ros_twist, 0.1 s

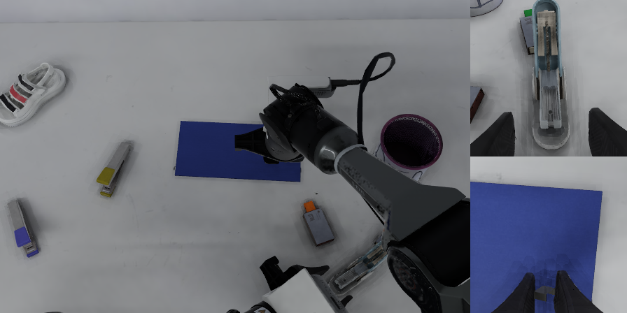R 417 -67 30, 26 -1 -97, 0 -100 1, 11. L 199 -125 44, 48 -72 -49, -83 -55 0, 43. Camera 1 8 868, 44 0 -90, -1 -100 0

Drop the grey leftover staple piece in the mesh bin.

right_twist: {linear: {x: 0.001, y: 0.000, z: -0.003}, angular: {x: 0.00, y: 0.00, z: 0.00}}
right_gripper: {position: 0.006}
left_twist: {linear: {x: 0.000, y: 0.000, z: 0.000}, angular: {x: 0.00, y: 0.00, z: 0.00}}
left_gripper: {position: 0.044}
